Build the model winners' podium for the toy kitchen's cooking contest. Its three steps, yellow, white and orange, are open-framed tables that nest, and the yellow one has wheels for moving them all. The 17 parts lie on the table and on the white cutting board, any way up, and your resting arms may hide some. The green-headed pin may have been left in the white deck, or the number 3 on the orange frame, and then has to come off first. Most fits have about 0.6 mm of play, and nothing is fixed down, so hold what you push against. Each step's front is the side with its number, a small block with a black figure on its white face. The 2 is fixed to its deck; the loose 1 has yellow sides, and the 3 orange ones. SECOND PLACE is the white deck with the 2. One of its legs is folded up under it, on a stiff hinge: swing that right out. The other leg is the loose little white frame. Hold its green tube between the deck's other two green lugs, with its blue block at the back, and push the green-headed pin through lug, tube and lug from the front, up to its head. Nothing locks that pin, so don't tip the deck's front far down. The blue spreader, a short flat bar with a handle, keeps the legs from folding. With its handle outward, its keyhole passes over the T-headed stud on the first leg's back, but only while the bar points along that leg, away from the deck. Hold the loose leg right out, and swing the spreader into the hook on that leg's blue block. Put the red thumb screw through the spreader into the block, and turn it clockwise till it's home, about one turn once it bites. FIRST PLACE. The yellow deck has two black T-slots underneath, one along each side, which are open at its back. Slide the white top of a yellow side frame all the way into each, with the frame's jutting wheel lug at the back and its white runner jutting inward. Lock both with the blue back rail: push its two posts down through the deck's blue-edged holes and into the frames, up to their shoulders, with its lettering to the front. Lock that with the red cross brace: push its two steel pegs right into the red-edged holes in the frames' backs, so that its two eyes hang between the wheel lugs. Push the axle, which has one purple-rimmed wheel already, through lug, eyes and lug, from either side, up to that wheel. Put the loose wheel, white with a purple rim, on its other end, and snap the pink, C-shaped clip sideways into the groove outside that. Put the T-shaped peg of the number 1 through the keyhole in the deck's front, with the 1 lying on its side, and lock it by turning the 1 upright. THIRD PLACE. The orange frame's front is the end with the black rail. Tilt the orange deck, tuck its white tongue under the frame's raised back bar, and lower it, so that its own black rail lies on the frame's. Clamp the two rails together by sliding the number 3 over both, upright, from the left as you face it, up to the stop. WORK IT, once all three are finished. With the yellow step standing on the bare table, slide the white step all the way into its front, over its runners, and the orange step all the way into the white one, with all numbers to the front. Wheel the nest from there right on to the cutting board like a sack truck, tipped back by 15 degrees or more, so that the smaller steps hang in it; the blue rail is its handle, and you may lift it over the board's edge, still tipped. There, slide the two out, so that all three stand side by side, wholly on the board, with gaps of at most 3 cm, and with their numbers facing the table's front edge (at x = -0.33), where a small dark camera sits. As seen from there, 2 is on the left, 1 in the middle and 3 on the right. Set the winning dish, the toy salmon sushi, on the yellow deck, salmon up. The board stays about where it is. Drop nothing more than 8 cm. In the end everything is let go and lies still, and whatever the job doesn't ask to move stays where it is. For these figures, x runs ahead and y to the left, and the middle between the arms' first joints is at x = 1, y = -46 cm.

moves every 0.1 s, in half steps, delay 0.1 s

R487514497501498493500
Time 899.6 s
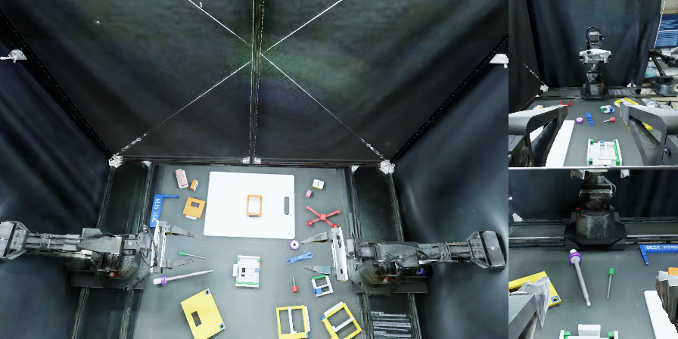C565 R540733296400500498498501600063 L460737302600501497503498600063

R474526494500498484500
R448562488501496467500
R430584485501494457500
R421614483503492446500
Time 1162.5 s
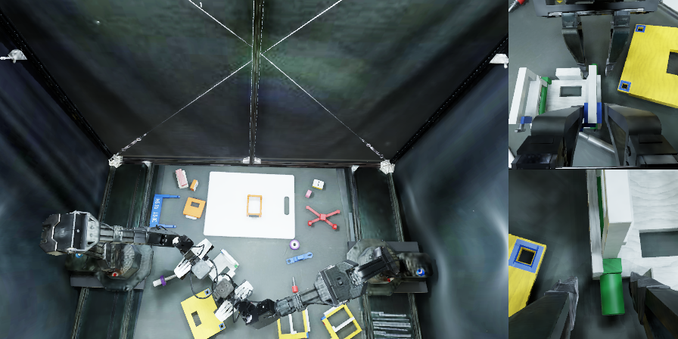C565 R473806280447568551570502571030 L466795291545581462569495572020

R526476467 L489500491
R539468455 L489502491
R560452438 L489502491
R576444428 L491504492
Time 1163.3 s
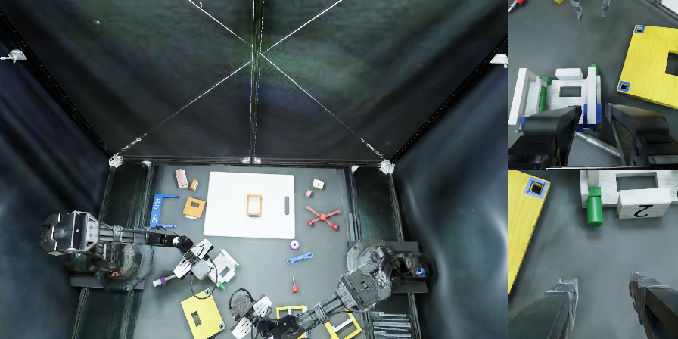C565 R489792266447568550570502571030 L466795290545581462569495572028

R529490480 L499502492505506509500
R516496490 L512498489510504513500
R513500490 L518496481518506525500
R512498489 L519496480525506533500
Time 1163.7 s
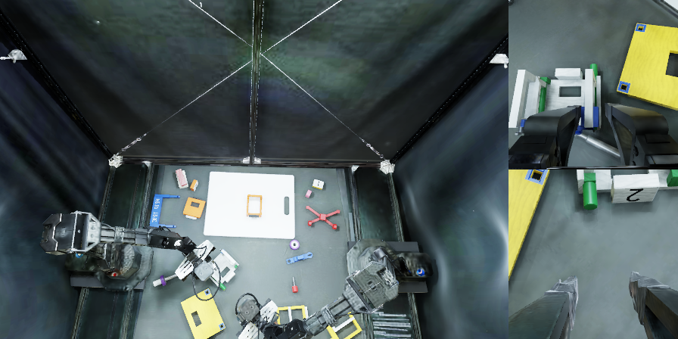C565 R493790264447568550570502571030 L467795289540584465569498573028

R512498489 L519498477533508539492
R510498490 L521500481538510539492
R512500489 L522500479539510537495
R512500489 L522502482539508534500
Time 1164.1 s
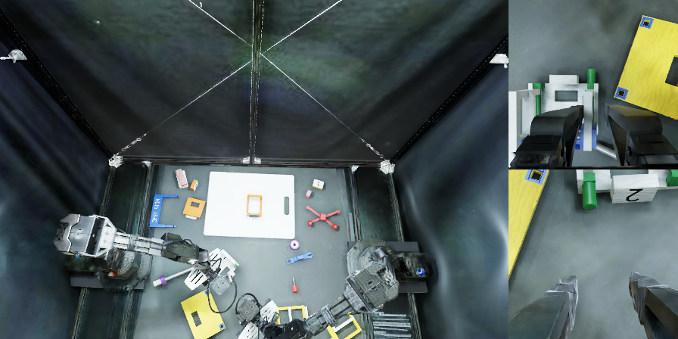C565 R493790264447568550570502571030 L471795285518596479569503573021

R510500490 L517500488531506522500
R510500490 L512498494520506514500
R509500489 L506496502509504505480
R512500489 L505496504504502501480
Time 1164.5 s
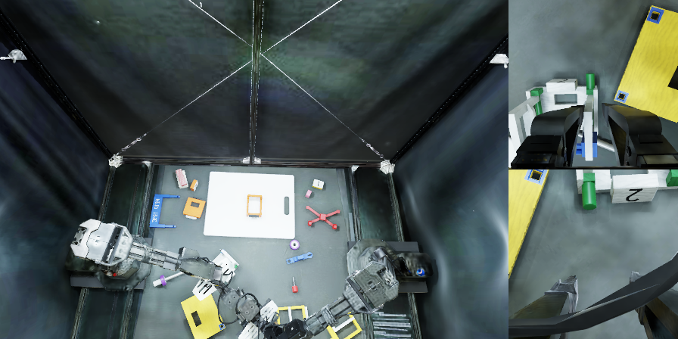C565 R493790264447568550570502571030 L473796283504600494570502571015

R512500489 L502496501503502500492
R510500488 L502496501503502500492
R512500489 L502494501503502500492
R512500489 L502494501
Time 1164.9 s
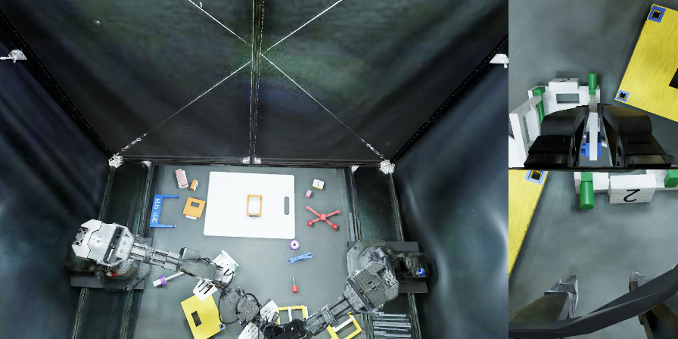C565 R493790264447568550570502571030 L473796283504600494570502571009

R510500490 L502496501
R510500488 L503496500
R510500490
R510500488
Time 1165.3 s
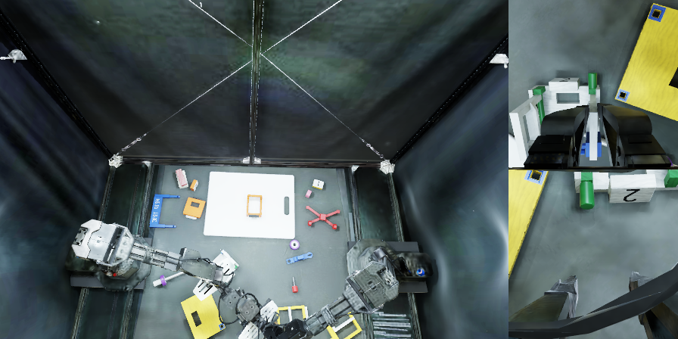C565 R493790264447568550570502571030 L473796283503600495571501571009

R512500489
R508504493500500497500 L499498504501498498492
R504508498 L495498509
R504506498 L497498507
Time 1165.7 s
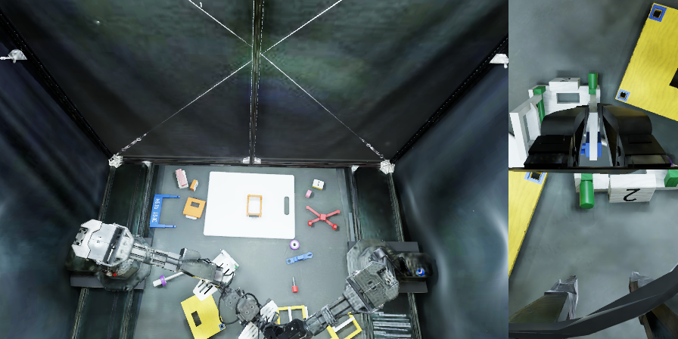C565 R493790264447568550570502571030 L473796283503600495570501571009

R504506495 L497496507
R505504497 L495498506
R505504497 L495496506
R504506495 L495498506
R507506495 L495498506
R505504497 L493498505
R505504497 L495496506
R505506497 L495498506
R505506497 L495496506
R504504495 L495498506
R507506495 L495496506
R505504497 L495496506
R505506497 L493498505
R505506497 L495498506
R505506497 L493498505
R520506491501500496500 L492498507
R535506482 L489496507
R555504473 L491498508
R571498457500496497500 L492496507
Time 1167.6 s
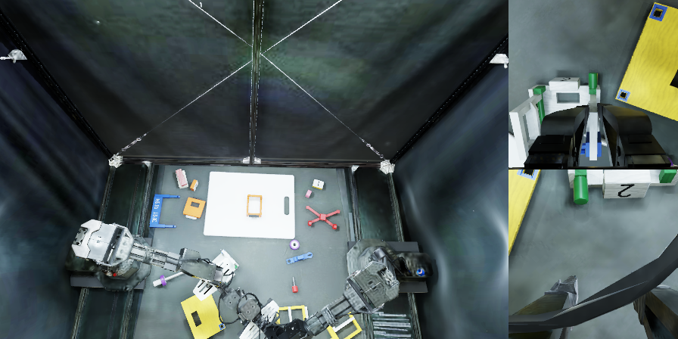C565 R495791264448569551571501570030 L473796283504600495570501571009

R584492431500488497519 L501490506498500499493
R586484416501484498519 L509480505498500496493
R564466408502470504511 L508472506
R542452410504460508500 L508464506
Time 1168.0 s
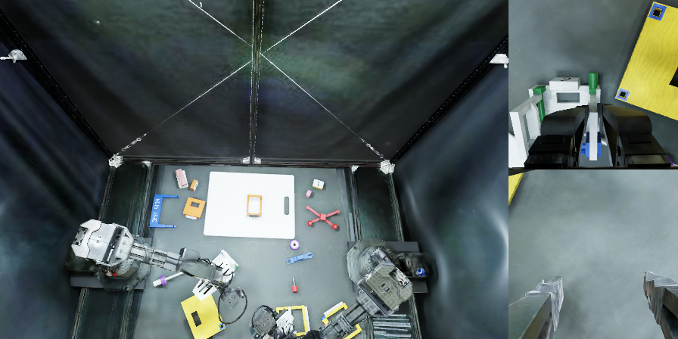C565 R507788254445568548566501575048 L473795283503600495571501571009

R502430447506450518500 L508456509501506496493
R471414482507446526500 L510452513501512496493
R458406504512438530500 L515462517501532498493
R457404514518432532500 L520476524503546500493
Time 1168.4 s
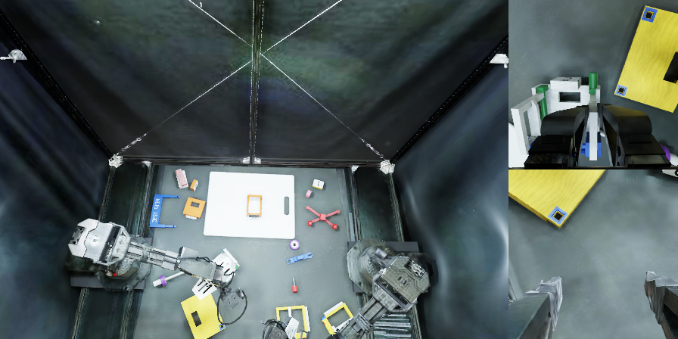C565 R506775244425559529540505592049 L474790283503600495575501566009

R479414514523428529500 L524486527503562500493
R500426510530428524500 L524496530503570500493
R527450504535428518500 L528500533503574500493
R546468504538428513500 L528500533502576501493
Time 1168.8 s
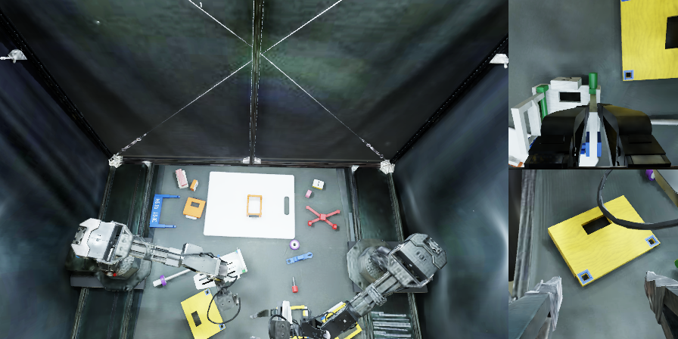C565 R501760247410543504503498600049 L477788286501600496593500537009

R566496504543430507500 L528500533502576501493
R578516509547432502500 L525500533502576501493
R578544512551436495500 L526498531500576500493
R575562512553438489500 L524500530500576503493
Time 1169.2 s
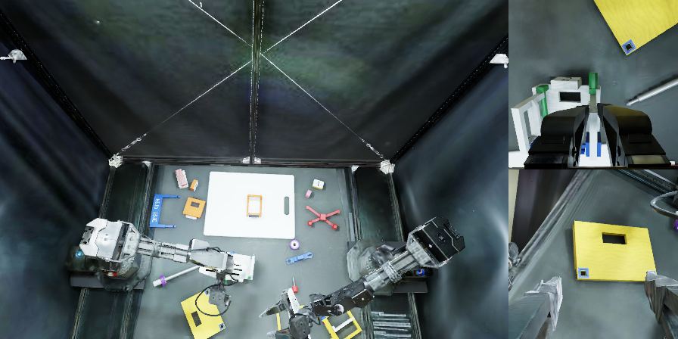C565 R513756248413540472458469586049 L482789291499600497598501481009

R566592517555444480500 L523500532500576503492
R556606517551450475500 L522500530499576502492
R536586513539468477500 L514500524499546502492
R533582526543468476500 L514500524497546503492
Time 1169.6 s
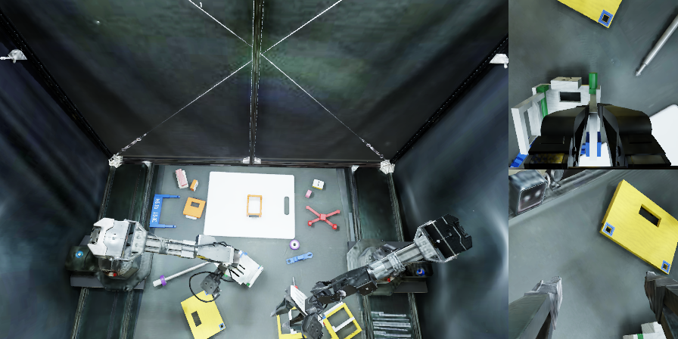C565 R524767251428557460431451554049 L485789295496600498578502438009

R535584539553462476500 L513500526497560503492
R542590565558460470500 L514506527496564502492
R548590580560462467500 L511510527497556500492
R554584598561464462500 L501522521497536503493
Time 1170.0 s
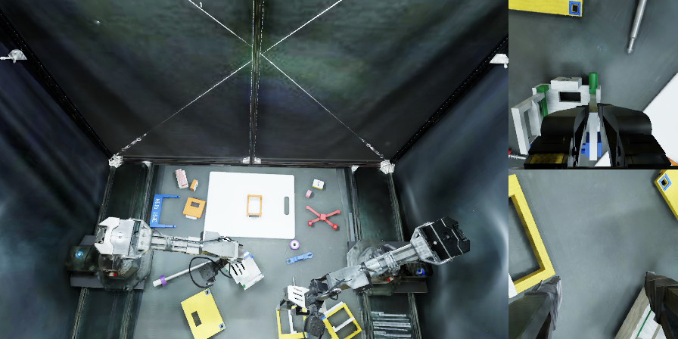C565 R532781260447578468415451519049 L487790298494600498551502414009

R558578609562468458500 L492534517499520504492
R558562622561472457500 L490532512499510504492
R561552632561474457500 L488530508
R563542626557480458500 L488522508
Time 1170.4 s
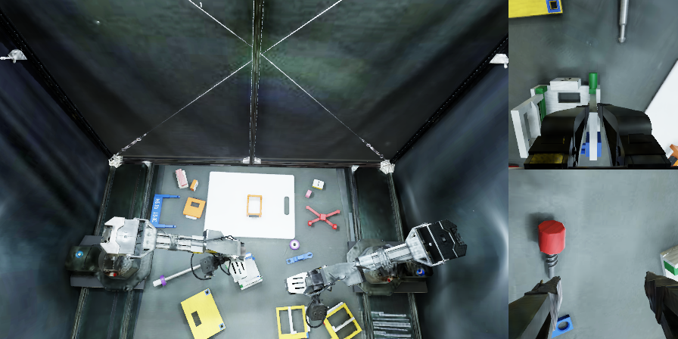C565 R542793281472596494405471486049 L488795299493600498538501408009

R565534620551484459500 L488518508
R553526587538488466500 L487514507
R542520562527492473500 L487514507
R527518530514496483500 L487514507
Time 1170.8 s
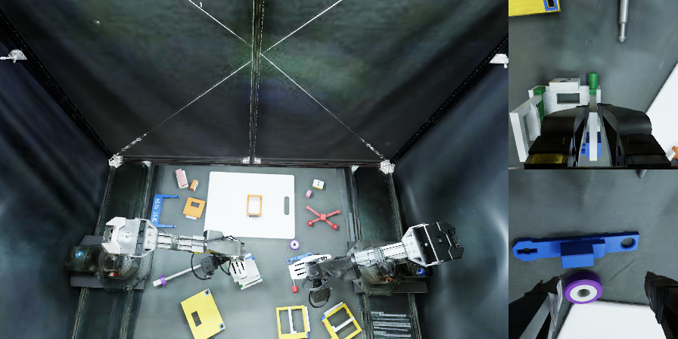C565 R551795301489597520404495472049 L488796300493600499538501407009

R519518508504498488500 L488512508
R511514496499500494500 L493506505499498502493
R505508491497500497500 L495500503500498500492
R505508491 L496500505
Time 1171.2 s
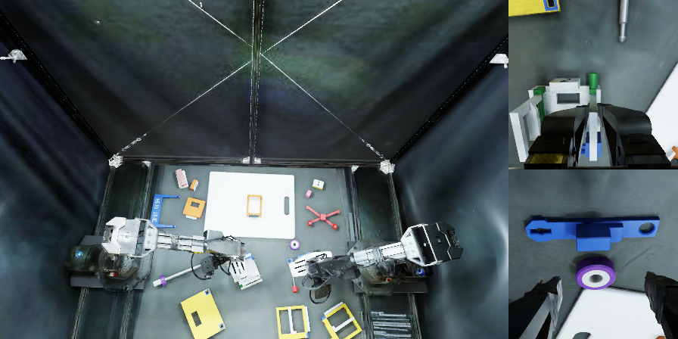C565 R552795304492597525404499471049 L488796300493600498538501407009

R505510491 L495502503
R506512492 L493502502
R506512492 L493502502
R506512492 L493502502
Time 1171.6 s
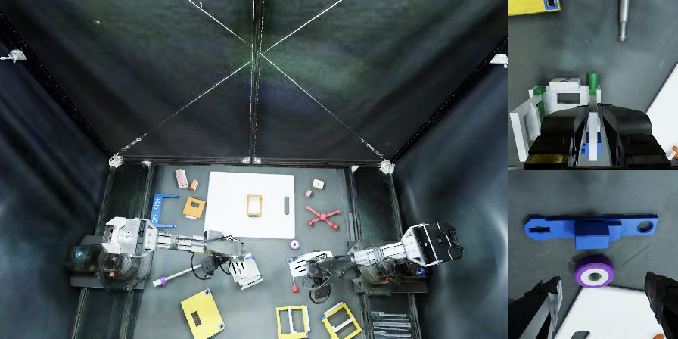C565 R552795304491597524404498471049 L488796300493600498538501408009

R506512492 L493502505
R506512492 L493500505
R508512491 L493502505
R509512492 L493502502
R505512494 L493502505
R505512494 L493502502
R505512494 L493502505
R507510495 L493500505
R507512495 L493502505
R505512494 L493500502
R507512495 L492502504
R506512492 L493502502
R506512492 L492502504
R508512491 L493502502
R508512491 L493502502
R506512492 L495500503
R506512492 L493500502
R506512492 L493500502
R506512492 L495500503
R506512492 L493502502
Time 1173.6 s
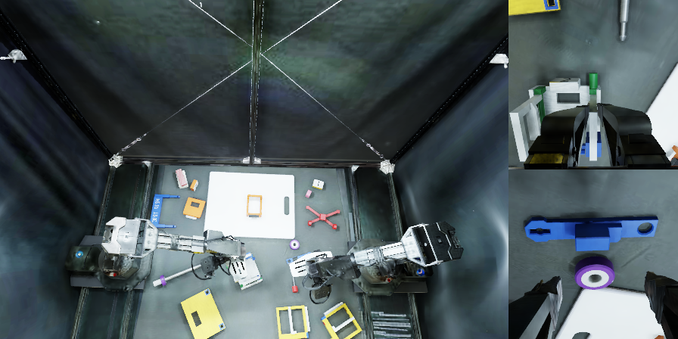C565 R552795304491597524404499471049 L488796300493600498538501408009

R506508492 L492502504
R505508494 L492502504
R508510493 L492502504
R506508492 L495500503
R505508494 L493500502
R508508493 L493502502
R505508494 L492502504
R505508494 L492502504
R505508494 L493500502
R505508494 L492502504
R513522497501498493500 L493500502
R517534501502498491500 L493502502
R513542506501500493500 L493502502
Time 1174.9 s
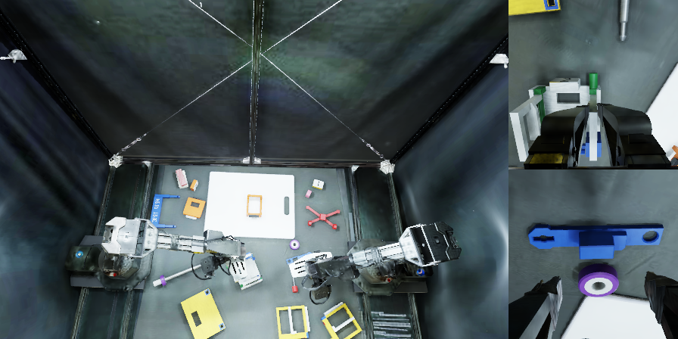C565 R553797303494597524404501471049 L488796300493600498538501408009

R507546508 L493500502
R501542511 L493502502
R501540514 L492502504
R503532513 L493502502
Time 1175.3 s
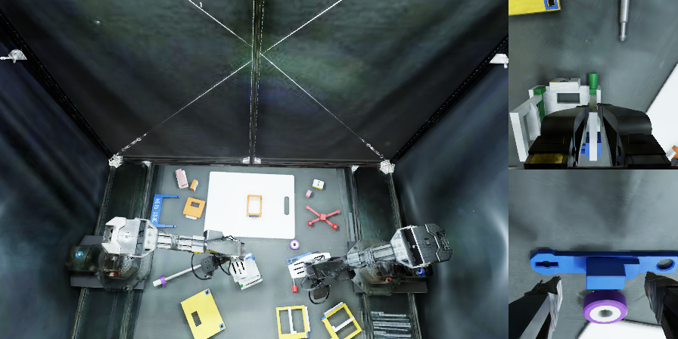C565 R553804304495597524405503470049 L488796300493600498538501408009

R503526513 L492502504
R504518508 L495500503
R505514507 L492502504
R503508505500500500460 L493500502
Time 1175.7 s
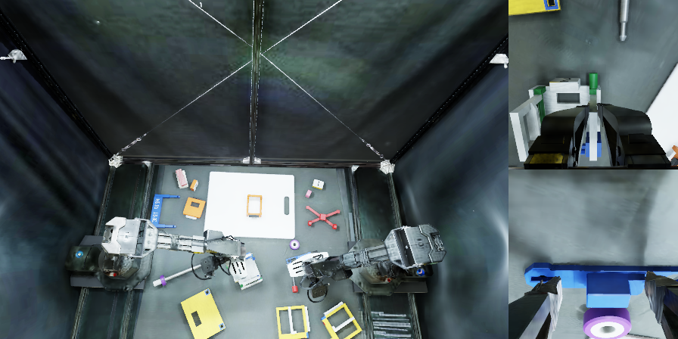C565 R553808305495597524405503470049 L488796300493600498538501408009

R505504507500500500460 L493500502
R506502505500502500465 L495500503
R505502504501502498476 L493502502
R503502505501502498476 L492502504
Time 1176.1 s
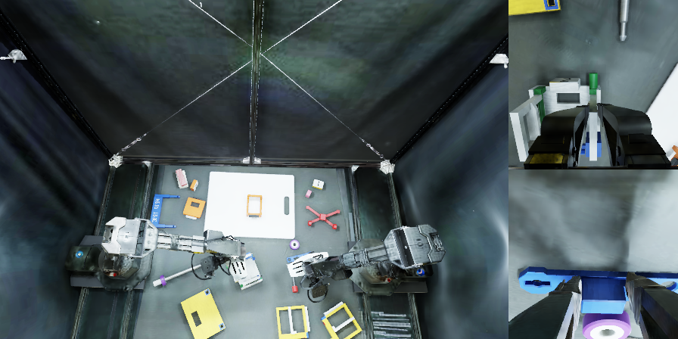C565 R553809305495597524405502470026 L488796300494600498538501408009

R505502504498502499476 L493500502
R505502504 L492502504
R503502505 L493500502
R505502504 L493500502
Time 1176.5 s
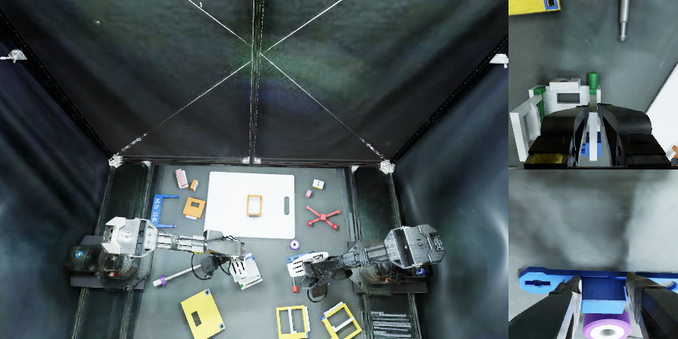C565 R553809305495597524405502470026 L488796300494600498538501408009

R505502504 L493500502
R497494503500502503490 L493502502
R490488502 L493502502
R489488501 L493502502
R492492501 L493502502
R490492500 L492502504
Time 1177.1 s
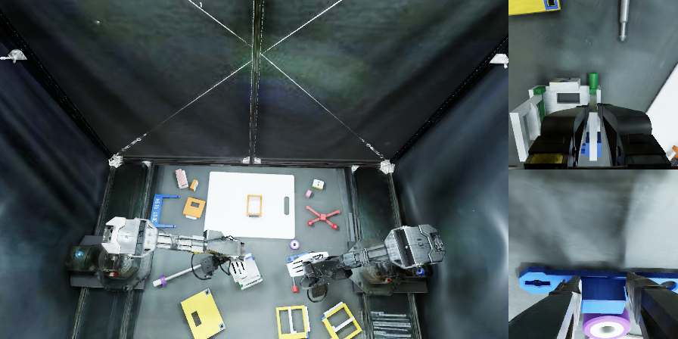C565 R553808305495597524405502470026 L488796300494600498538501408009

R492494501 L493502502
R492494501 L495500503
R492492501 L495500503
R492494501 L495502503
R493494499 L493502502
R494494501 L493502502
R492494501 L493500502
R492494501 L495500503
R492494501 L495500503
R494494501 L497500503
R492494501 L496500502
R494496501 L496500502
R496496502 L495502503
R494496501 L495502503
R496496502 L496500502
R494496501 L496500502
R494496501 L495502503
R494496501 L496500502
R496496502 L495502503
R494496501
R494496501 L496500502
R493484499498500506490 L496500502
R490476500498502506490 L496500502
R490458487498496506490 L494502501
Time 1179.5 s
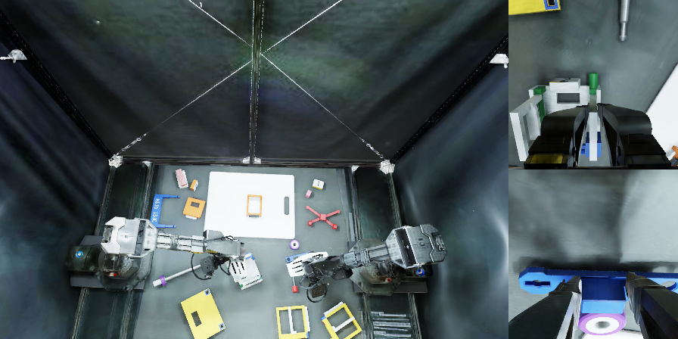C565 R552807305493597523405500470026 L488796300494600498538501408009

R493446477497490503490 L495502503
R492436450493482505490 L496500502
R488436429488476508490 L496500502
R484442415477474522490 L496500502
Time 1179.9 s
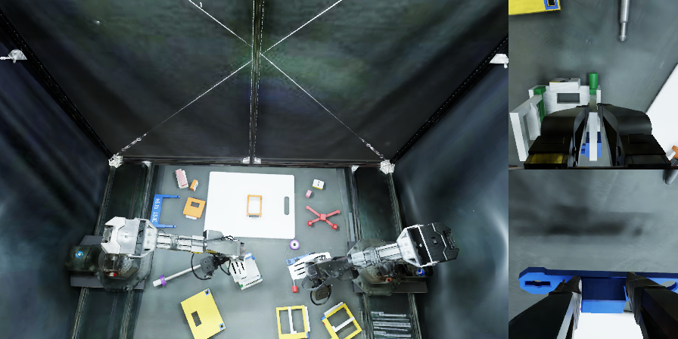C565 R551798300489597520407497464026 L488796300494600498538501408009

R482450411465476534490 L496500505
R470444426457486547490 L496500505
R459436446453494557490 L496500502
R446428474458504564490 L496500502
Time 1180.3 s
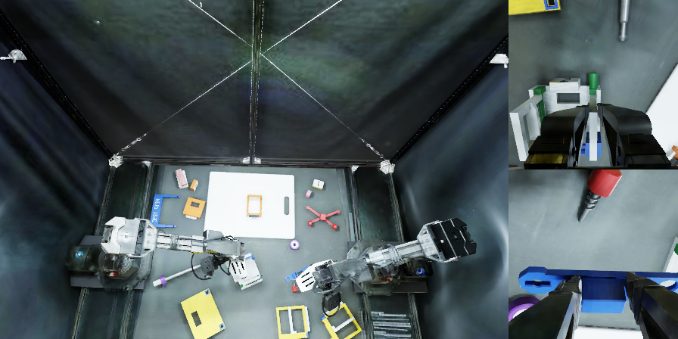C565 R546788286466594498417469455026 L488796300494600498538501408009

R438426496466512568490 L496500502
R431456519479518560490
R423484535488522552490 L496500502
R418514547498522547490 L496500502
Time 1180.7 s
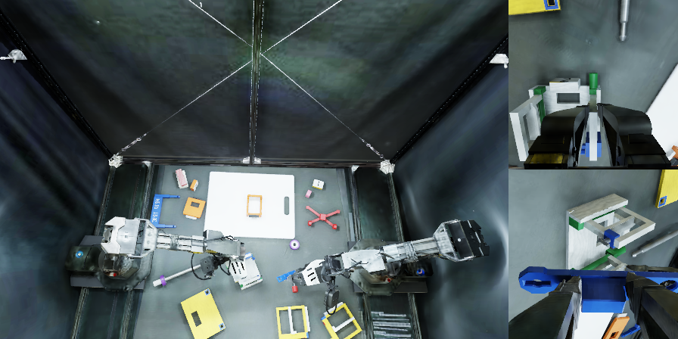C565 R535777285432572485435432466026 L488796300494600498538501408009

R417532551500524544490 L496500502
R429538540500516544490
R440536529500508544490
R460530511493500543490 L496500502
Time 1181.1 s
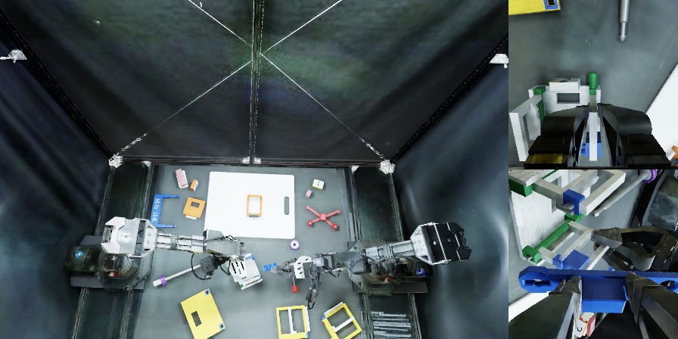C565 R520782292414551494452417472026 L488796300494600498538501408009

R473526501489496542490
R493520489482492542490
R507514482477488541490
R522508479473486537490
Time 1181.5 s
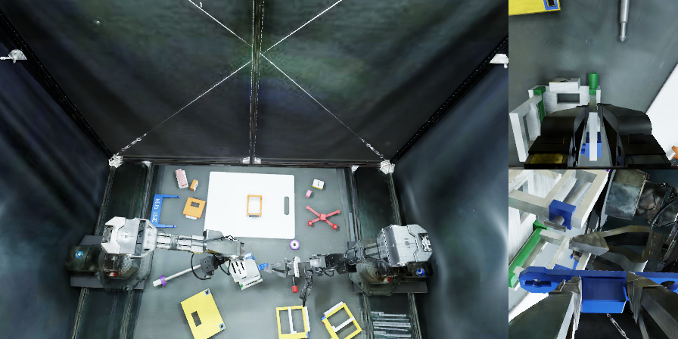C565 R515786292404527489476406477026 L488796300494600498538501408009

R529502480471488533490
R529500483474490525490
R526498487479492516490
R519500495487496507490
